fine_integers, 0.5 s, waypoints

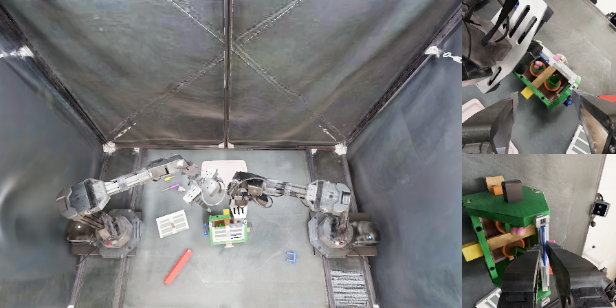R 16 -42 160, -52 -3 -85, -85 -3 53, 1. L 71 43 257, -42 -52 -74, -79 61 3, 61. Camera -208 8 1243, 44 -2 -90, 0 -100 3
1585,-4235,15980,19401,-18628,-5217,143,7122,4344,25735,10974,-21888,3864,6145

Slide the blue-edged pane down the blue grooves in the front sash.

1343,-4236,15559,19475,-18514,-5176,0,7106,4315,25760,10968,-21892,3864,6180
